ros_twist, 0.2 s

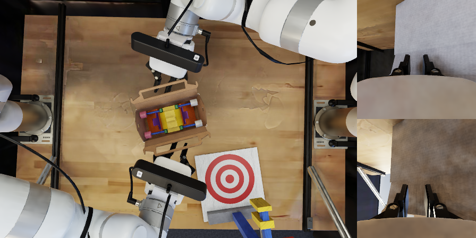R 86 69 174, -78 28 -56, -33 -94 0, 23. L -82 14 175, 79 -28 -55, 33 94 0, 21. Camera -20 20 860, 3 0 -100, 2 -100 0

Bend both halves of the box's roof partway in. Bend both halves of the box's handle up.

right_twist: {linear: {x: -0.099, y: -0.012, z: 0.054}, angular: {x: -0.04, y: -0.14, z: 0.02}}
right_gripper: {position: 0.022}
left_twist: {linear: {x: 0.100, y: 0.010, z: 0.054}, angular: {x: 0.04, y: 0.18, z: 0.01}}
left_gripper: {position: 0.022}
